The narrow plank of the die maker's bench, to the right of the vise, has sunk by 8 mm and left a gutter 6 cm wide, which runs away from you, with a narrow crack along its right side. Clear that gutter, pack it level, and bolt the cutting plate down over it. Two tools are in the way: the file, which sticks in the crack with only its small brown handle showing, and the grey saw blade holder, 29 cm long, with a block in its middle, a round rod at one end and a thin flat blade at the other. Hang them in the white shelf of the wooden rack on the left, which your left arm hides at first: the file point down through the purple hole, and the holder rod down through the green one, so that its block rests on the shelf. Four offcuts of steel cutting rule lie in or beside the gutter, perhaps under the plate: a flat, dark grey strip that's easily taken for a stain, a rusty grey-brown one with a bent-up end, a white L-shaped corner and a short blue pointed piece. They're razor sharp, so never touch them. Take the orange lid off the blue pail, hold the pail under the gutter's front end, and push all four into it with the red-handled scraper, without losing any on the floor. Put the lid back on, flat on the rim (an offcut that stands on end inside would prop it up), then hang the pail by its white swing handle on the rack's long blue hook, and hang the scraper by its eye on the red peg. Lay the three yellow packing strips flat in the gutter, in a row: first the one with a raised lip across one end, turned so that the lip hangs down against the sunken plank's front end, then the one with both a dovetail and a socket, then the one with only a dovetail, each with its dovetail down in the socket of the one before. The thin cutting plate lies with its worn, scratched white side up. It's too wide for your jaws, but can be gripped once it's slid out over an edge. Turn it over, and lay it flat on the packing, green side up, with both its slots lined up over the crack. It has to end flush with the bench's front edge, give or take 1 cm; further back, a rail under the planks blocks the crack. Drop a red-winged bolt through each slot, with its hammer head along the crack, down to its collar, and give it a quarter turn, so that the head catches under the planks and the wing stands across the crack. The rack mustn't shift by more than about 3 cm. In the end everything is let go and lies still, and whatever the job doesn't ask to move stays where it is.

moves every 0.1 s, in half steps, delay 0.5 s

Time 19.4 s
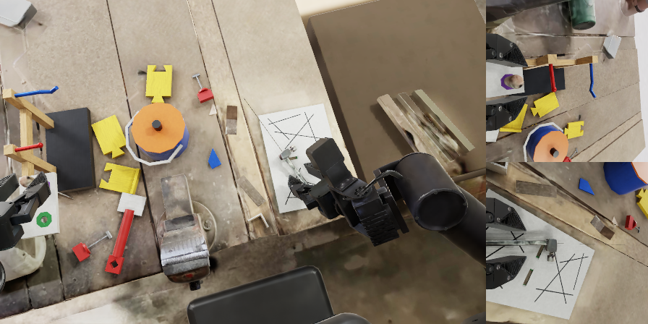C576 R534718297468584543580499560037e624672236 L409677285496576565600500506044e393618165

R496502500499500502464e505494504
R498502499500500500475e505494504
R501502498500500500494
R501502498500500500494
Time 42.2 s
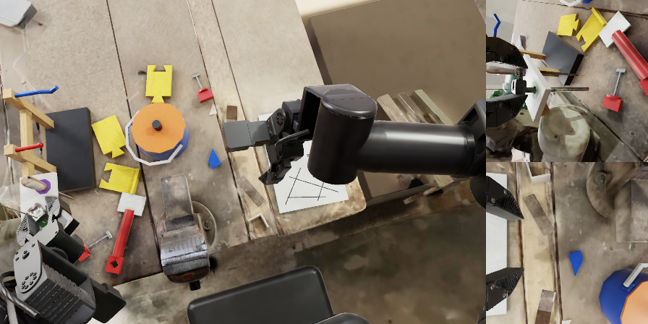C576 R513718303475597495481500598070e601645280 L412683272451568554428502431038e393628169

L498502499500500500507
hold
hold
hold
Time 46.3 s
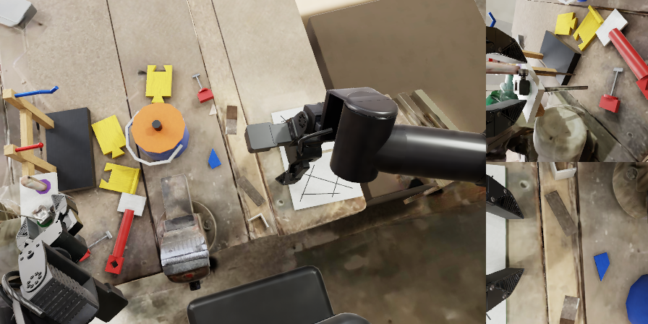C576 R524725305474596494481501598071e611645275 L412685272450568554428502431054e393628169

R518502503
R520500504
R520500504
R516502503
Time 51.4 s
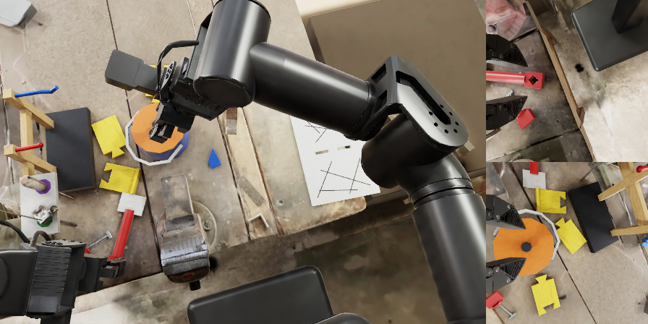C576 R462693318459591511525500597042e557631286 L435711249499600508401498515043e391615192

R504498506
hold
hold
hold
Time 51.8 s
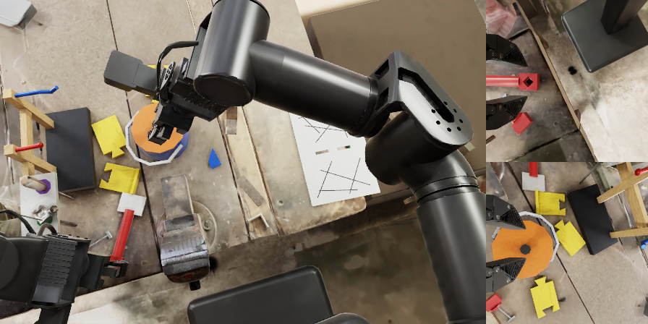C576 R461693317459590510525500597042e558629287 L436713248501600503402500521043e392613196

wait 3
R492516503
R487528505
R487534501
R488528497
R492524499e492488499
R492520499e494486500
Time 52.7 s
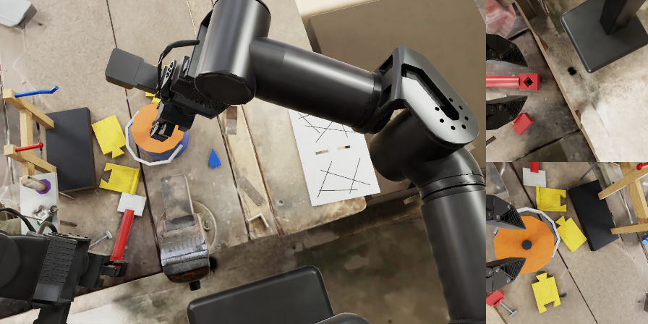C576 R461693319459590512525499597042e558628287 L436713248501600503402500521043e392613197

R501512507
R497510503
R492512499
R492516499
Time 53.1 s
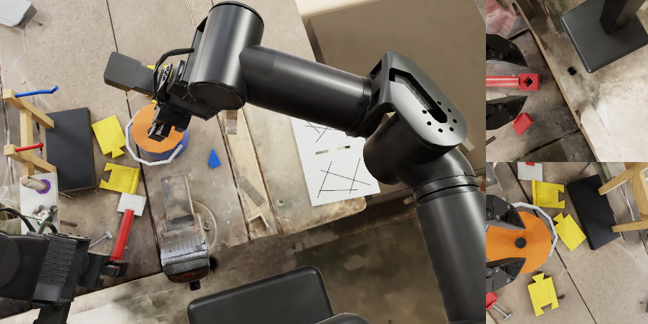C576 R459698319458590511525500597042e556629286 L436713248501600503402500521043e392613197

R494514498
R497508497498500499460
R498504495498500499460
R500504496500500500470
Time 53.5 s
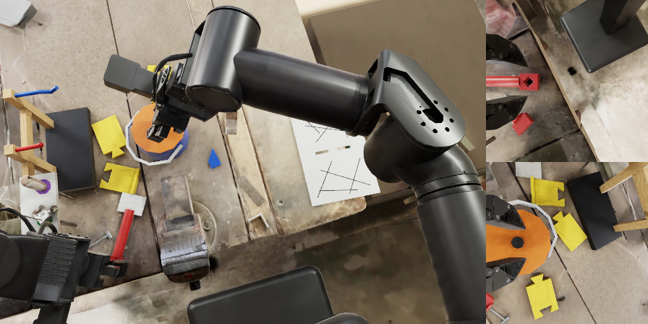C576 R458701320459590512525499597042e555627286 L436713248501600503402500521043e392613197

R499502497500500500483
R500504496498500499483e500492500
R499504497498500499483
R502502501
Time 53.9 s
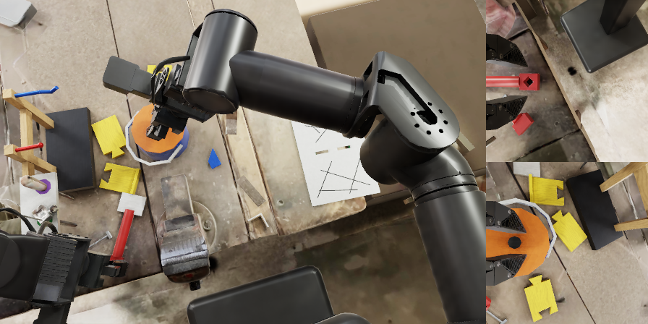C576 R457702320459590511525500597019e554628286 L436713248501600503402500521043e392613197

hold
hold
hold
hold
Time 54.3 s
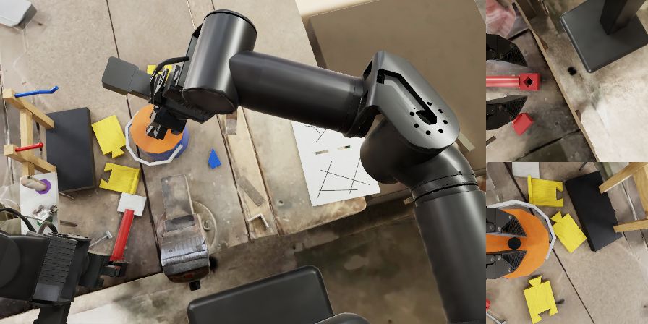C576 R457702319459590511526500597019e554627286 L436713248501600503402500521043e392613197

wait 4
R503480499
R505456498
R507456499
R512468503
R539486495
R559492488
R559498488
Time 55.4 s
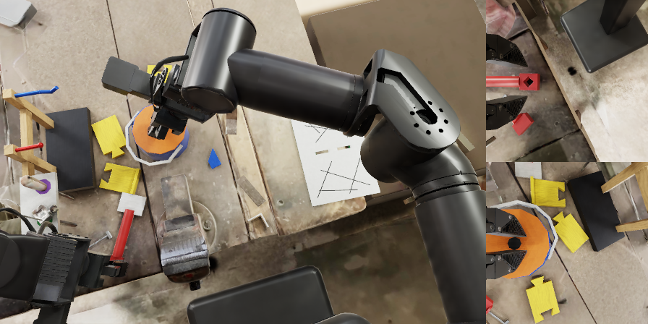C576 R458700318460591510525500597019e555626286 L436713248501600503402500521043e392613197

R558500486e570498508
R562498483e576496506
R572498489
R546498493
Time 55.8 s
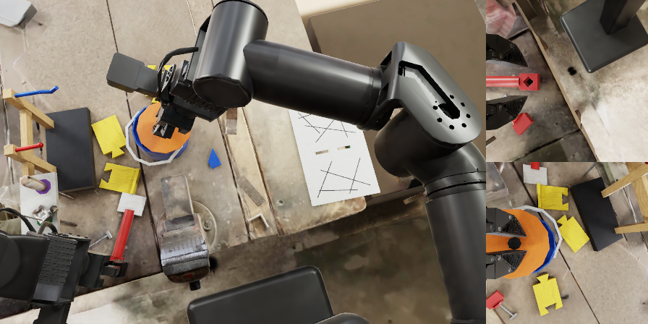C576 R463696317460591511525499597019e561624288 L436713248501600503402500521043e392613197

R545500491
R556500485
R569502486
R545500491
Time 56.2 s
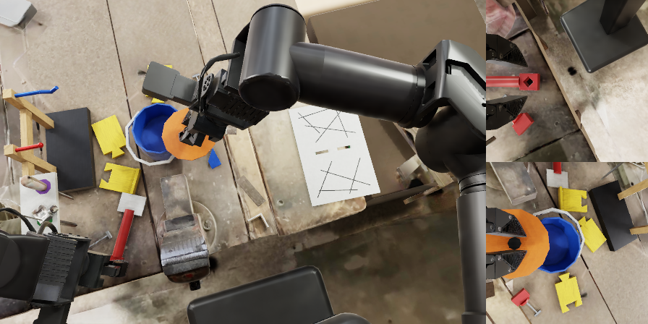C576 R478697314460591511525500597019e576626289 L436713248501600503402500521043e392613197

R545500491
R556502485
R570504484e575494477
R544500488e551490482
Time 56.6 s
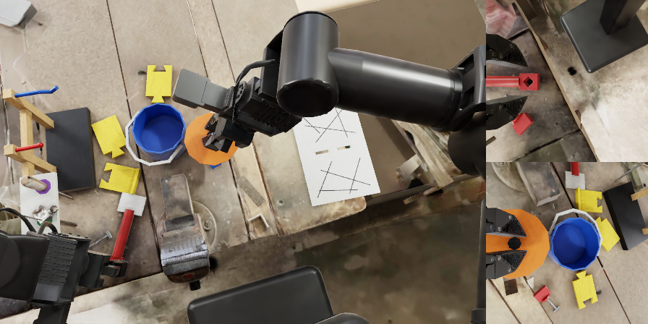C576 R490698311460591511525500597019e588627288 L436713248501600503402500521043e392613197

R547502492
R557502487
R571506487
R544504488
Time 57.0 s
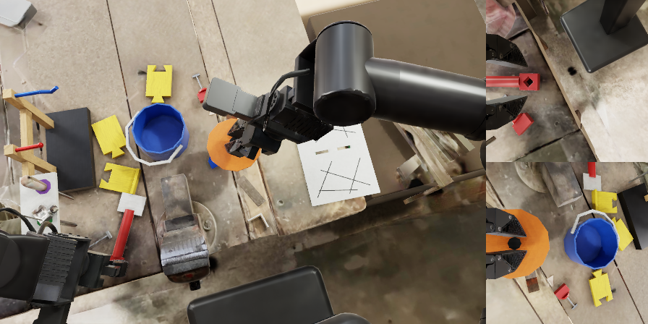C576 R500699309460591511525500597019e598627285 L436713248501600503402500521043e392613197

R544504488
R556506485
R570510484
R546506489
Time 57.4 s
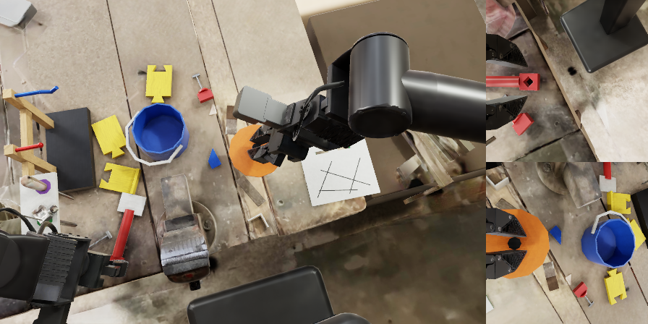C576 R511700306460591511525500597019e610627281 L436713248501600503402500521043e392613197

R546508489
R556510485
R571514482
R545508486
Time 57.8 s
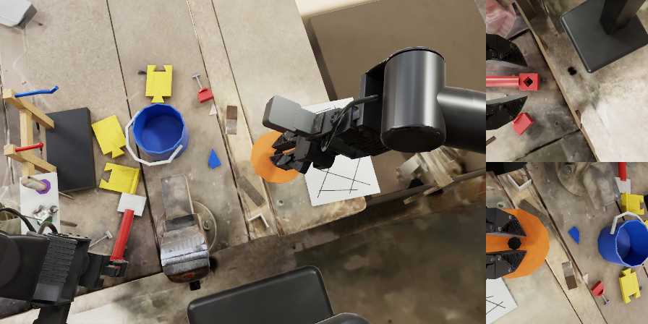C576 R524703303460591511525500597019e621626273 L436713248501600503402500521043e392613197

R545512486
R550514484
R556516485
R540510487
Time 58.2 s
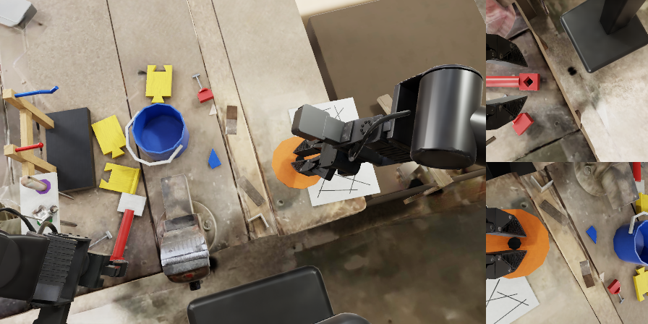C576 R535705300459591511525500597019e631625265 L436713248501600503402500521043e392613197

R527516492
R518520494
R511518494
R504516495
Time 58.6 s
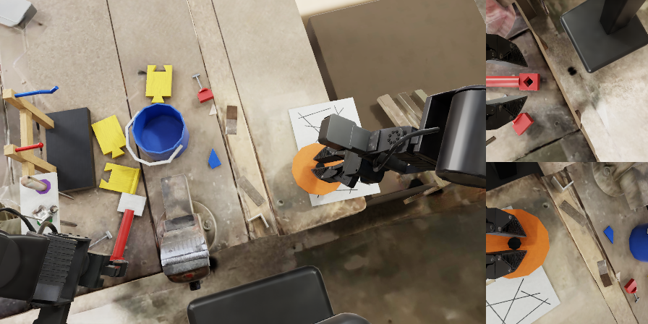C576 R544708298460591511525500597019e637624257 L436713248501600503402500521043e392613197

R501514498
R500514500
R499512502
R497512501
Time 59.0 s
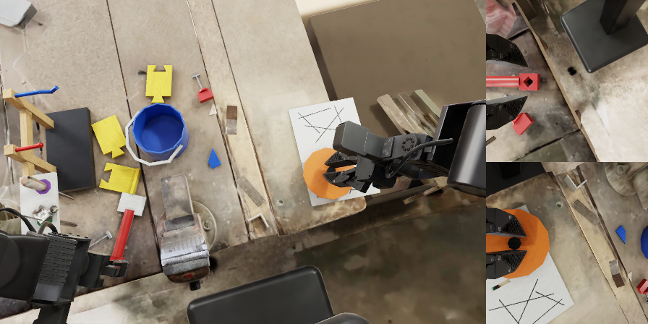C576 R550712296460591511526500597019e641624251 L436713248501600503402500521043e392613197

R497512501
R497508501
R497502501501500503522
R497500501502500501522
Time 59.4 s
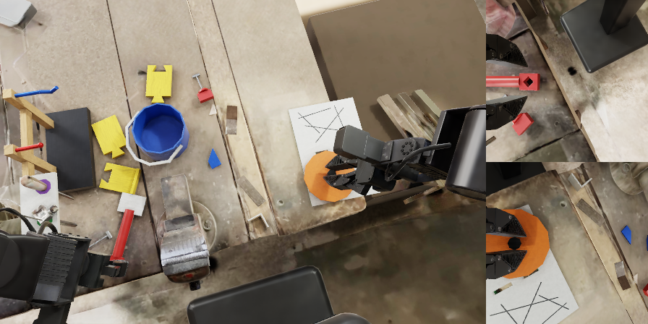C576 R550715296460591511526500597019e641624251 L436713248501600503402500521043e392613197

R500498500500500500519
R497496501499500502508
R497496501
R499496502
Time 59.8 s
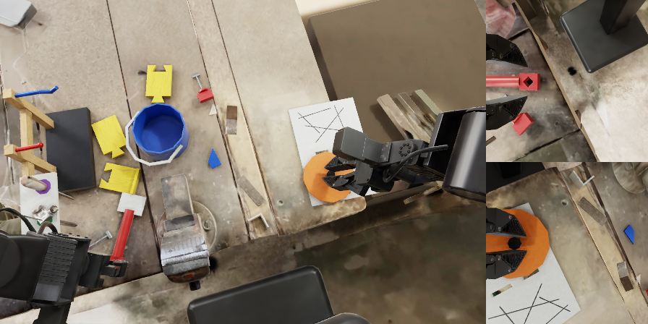C576 R550717296459591511525500597021e641625251 L436713248501600503402500521043e392613197

hold
hold
R499498502
R499498502
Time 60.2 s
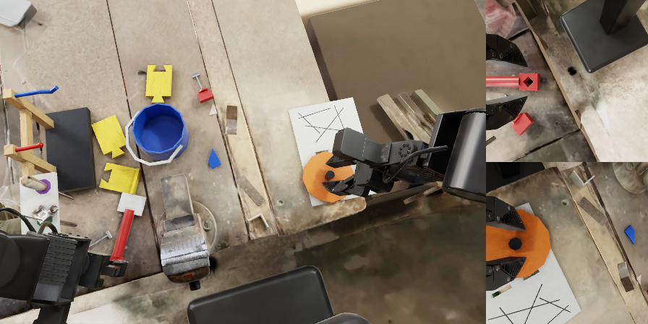C576 R550717296459591511526500597040e641625251 L436713248501600503402500521043e392613197

R499498502
hold
L500516500
L500530500
L499532497
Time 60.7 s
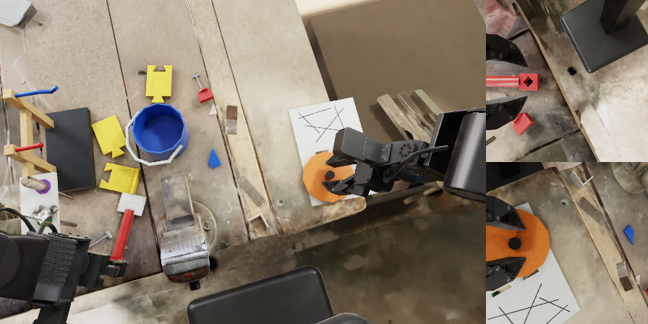C576 R550717296459590511526500597040e641625251 L436713248501600503402500521043e392613197

L500526496
L500520496
L500518496
L502518496
L502518496
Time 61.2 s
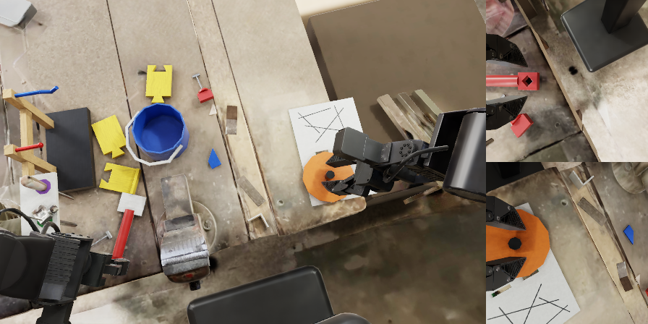C576 R550717296459590511526500597040e641625251 L435717249501600504402500521043e392614198

L500516496
L499514497
L501508498499500502460
L501504498499500502460
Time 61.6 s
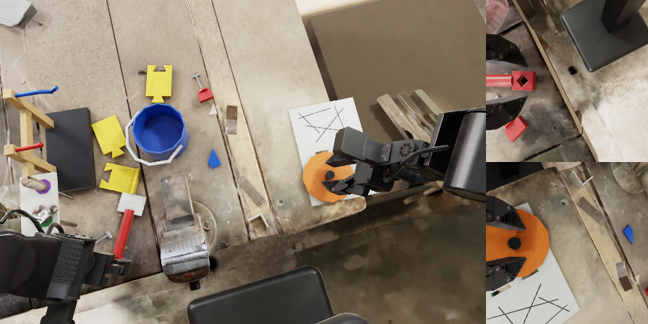C576 R550716296459590511526500597040e641625251 L435721249501600504402500521043e392615199

L502502496500500500468
L502502496498500499472
L502502496498500499471
L502502496500500500471
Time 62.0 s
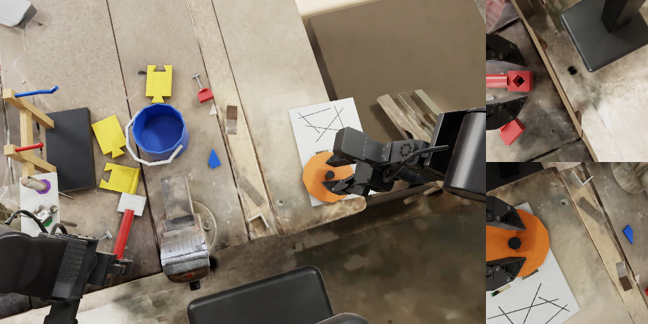C576 R550716296459590511526500597040e641625251 L435723249500600504402500521032e392616200

L500502496
L500502496
L500502496
L502502496
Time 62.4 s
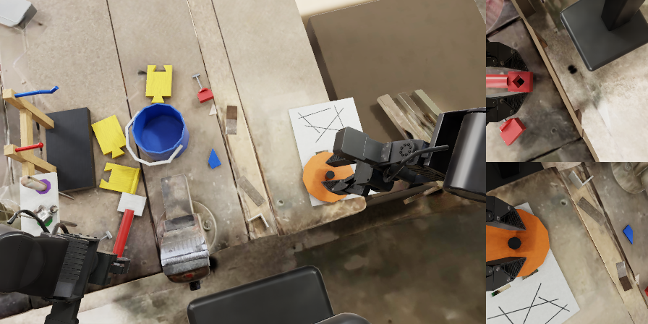C576 R550716296459590511526500597040e641625251 L435723249500600504402499522030e392616200

L502502496
L500500496
L500502496
hold
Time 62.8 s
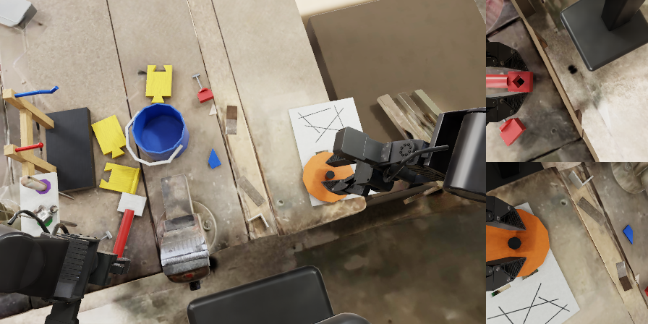C576 R550716296459590511526500597040e641624251 L435723249500600504402499521030e392615199

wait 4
R497468501 L501472498
R495438502 L501442498
R488444508502502505506 L506432518505488498490
R485468509501506509506 L512436529510478498490
R478486510496510516500 L516446533512470498490
R467490516493514521500 L522452535512466497490
R465494516492518525500 L523454534512464497490
R461496516491520527500 L523454534512464497490
R461498516489522526500 L525454534513464495490
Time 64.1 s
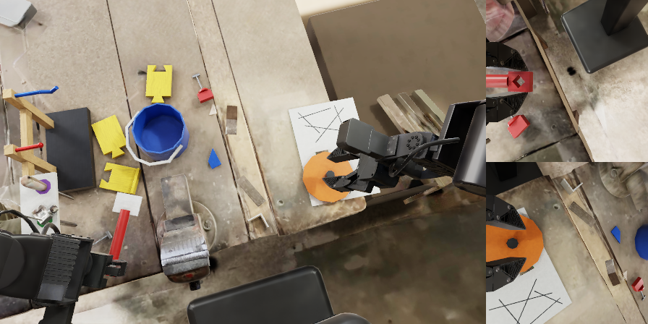C576 R548708296456589511528502596044e642623250 L437712249501600504401500514030e392614196

R459498515488520528500 L525456534511464494490
R458498513490518528500 L527456533511464494490
R458500513488520528500 L527456533511464494490
R456500512488520528500 L529458534511466494490
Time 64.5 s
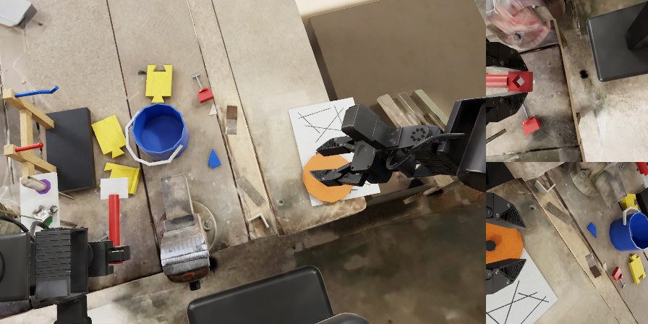C576 R541704300443581512536511593045e642623249 L441704254501599511400502490030e391614192

R456498512490520528500 L528460536512466492490
R457500510488518528500 L531462535512466492490e501502513
R455502509488518528500 L531462535512466492490e501500522
R454500511488520528500 L536470533509468489490
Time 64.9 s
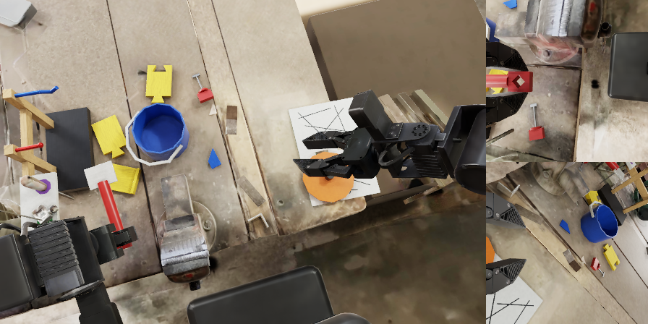C576 R531702304428567518547528584045e642625249 L446695262501598519409508460030e391614189

R455500509488518528500 L534470532509468489490
R455500509488518528500 L535470536511466489490
R453500508488518528500 L536470537511468489490
R453502508488518529500 L539474536511470489490
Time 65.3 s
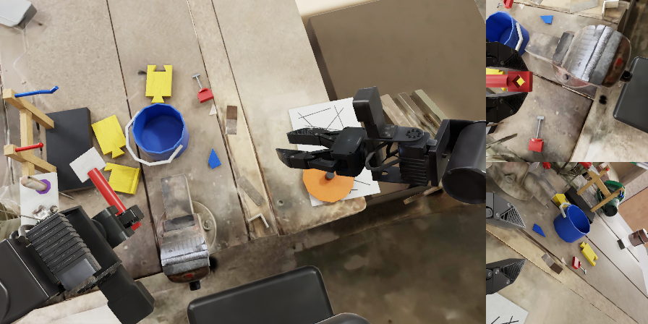C576 R521699309418551525550543575045e640629251 L452688269500596528423518438030e391613192

R452500510488518529500e472560510 L538474538512468488490
R470506500491510516500e484542502 L541478537510470487490
R490508493496504505500 L543480538510470487490
R501504498 L545482538511470485490
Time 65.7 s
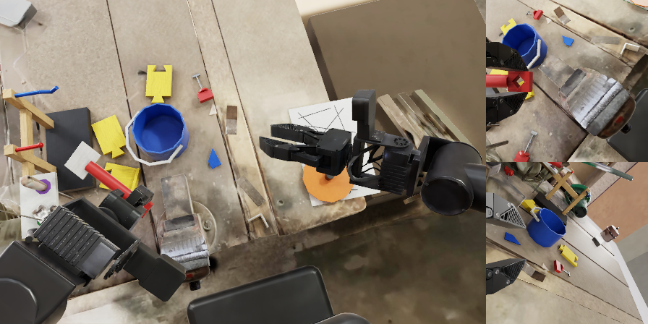C576 R512697313413535535549559564045e637636254 L458682277500594534444528422030e393610200

L546486539511472485490e539532582
L546490539510472482490
L549494538509470480490
L546498539506476476490
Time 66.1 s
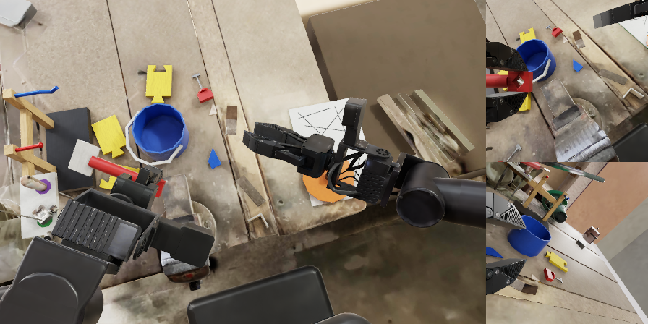C576 R506697314412526540546568557045e633643256 L463678284499591541466538414030e397608212

L534500523505484489490
L527496524508474491490e551416543
L535480541516466487490e562418552
L548472551517456479490e566448559
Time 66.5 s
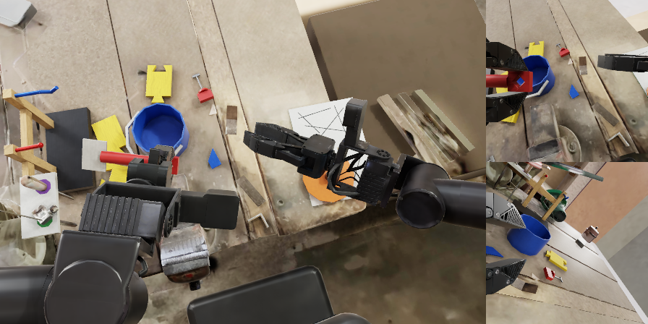C576 R507697314412526541546568556045e633644256 L470675292499588548491548413030e404613227

L560472554519450471490e565460556
L566474559520446467490e560464547
L566478565519442465490e555472540
L556486567518440467490e548484535
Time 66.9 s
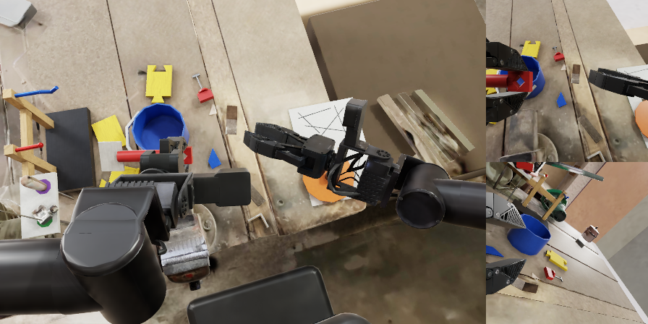C576 R507698314412526541546568556045e633644256 L475678298501587550506550413030e411613235

L543494568516444468490e537506531
L533508555512458472490
L532520542508470475490
L535524534508472477490
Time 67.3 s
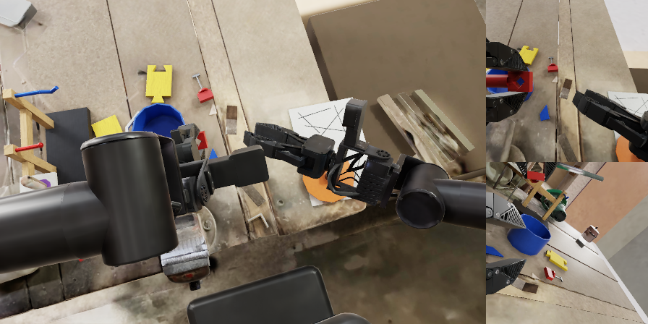C576 R507698314412526541546568556045e633644256 L483678304503583556526554420030e417609240

L535526534508472475490
L536528533508474475490
L533526529508476477490
L531522524507482479490
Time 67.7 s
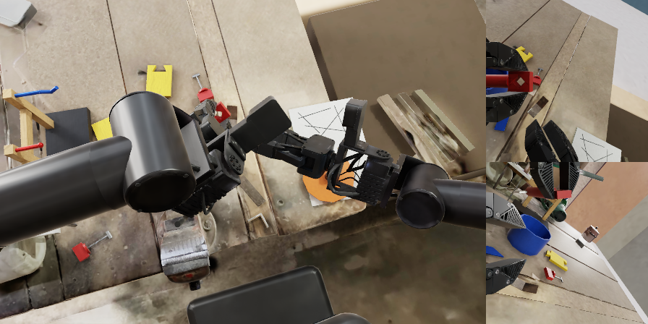C576 R507697314412526541546568556045e633644256 L492677318500575566565551443030e423612246

L526516520505486483490
L515510511502492490490
L513506510501492492490
L512502514504492491490
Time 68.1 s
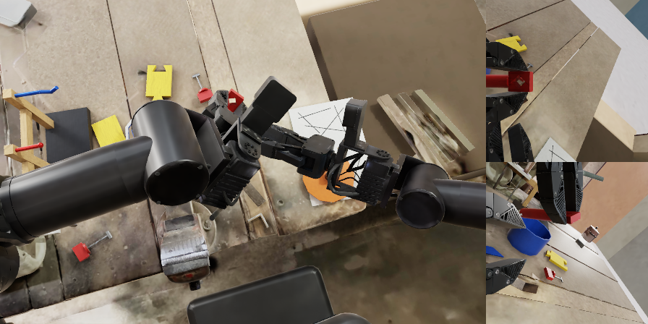C576 R507697314412526541546568556045e633644256 L498681324498571571581543459030e426619248

L514504513504492491490
L512504512502492490490
L512504512504494491490
L511504511503494493490
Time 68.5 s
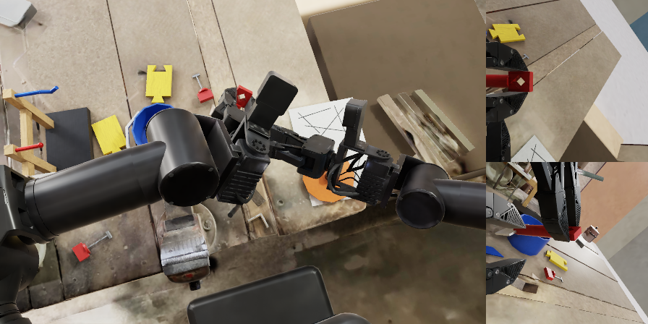C576 R507697314412526541546568556045e633644256 L502684328498569573588536468030e428626249

L512504507501494492490
L508500506502496496490
L503498503
L503496503
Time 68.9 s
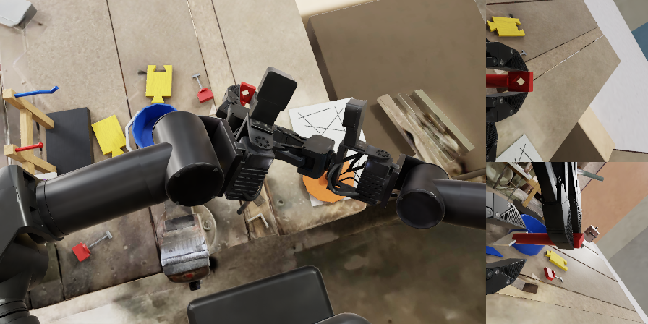C576 R507697314412526541546568556045e633644256 L504686331498566575592531475030e429630250

L501496503
L502496501
L502496501
L502496501
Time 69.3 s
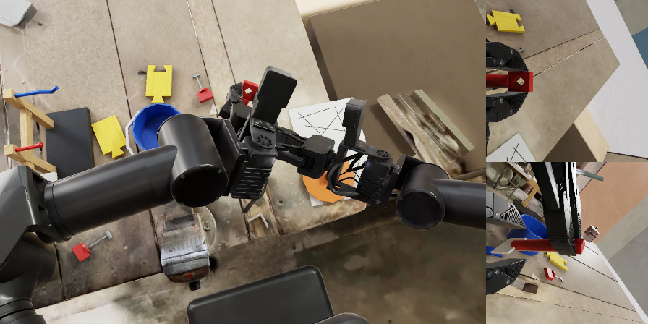C576 R507697314412526541546568556045e633644256 L505687331498566575593528478030e430632250

L502496501
L502496501
L502496501
L502496501
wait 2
R481506509
R465512516
R464510518
R473506517
R479506515
R482504512
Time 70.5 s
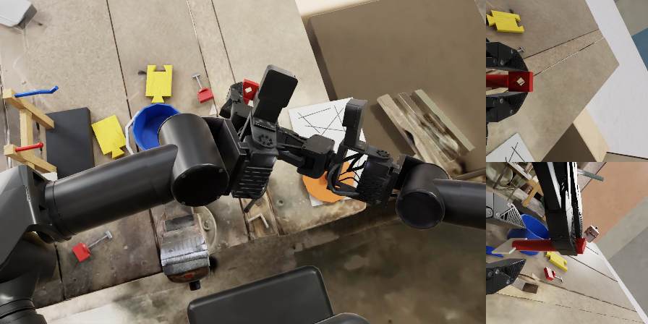C576 R506698314412526541546568556045e633644256 L505686332498566575593528478030e430632250

R485504509
R487502510
R489502511
R489502511
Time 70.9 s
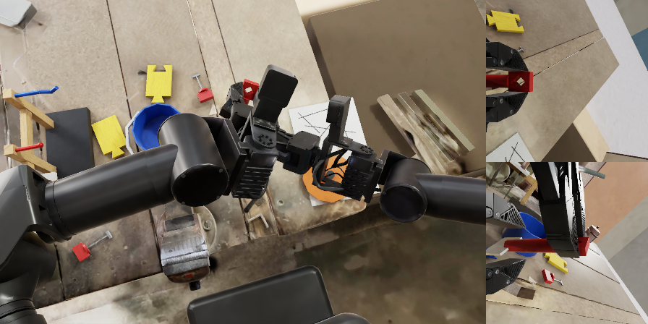C576 R499700317412526540546569556045e628648260 L505686332498566575593528478030e430632250

R487504510
R493502506500500500460
R498500504500500500460
R502498505500500500466
